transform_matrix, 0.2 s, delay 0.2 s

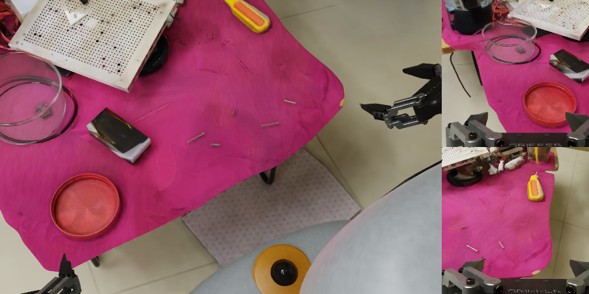R 339 -249 148, 74 18 -64, 25 -97 2, 98. L 319 326 152, 77 -20 -61, -26 -97 -1, 91. Camera 11 204 850, 44 -22 -87, -46 -89 0
right matrix: 0.621 0.252 0.743 0.339 0.174 -0.968 0.183 -0.249 0.765 0.015 -0.644 0.148; gripper: 0.098
left matrix: 0.582 -0.256 0.771 0.319 -0.166 -0.967 -0.195 0.326 0.796 -0.015 -0.606 0.152; gripper: 0.091

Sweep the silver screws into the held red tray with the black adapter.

right matrix: 0.650 0.287 0.703 0.358 0.212 -0.958 0.196 -0.194 0.730 0.022 -0.683 0.136; gripper: 0.097
left matrix: 0.606 -0.236 0.759 0.332 -0.160 -0.972 -0.174 0.322 0.779 -0.016 -0.627 0.138; gripper: 0.083
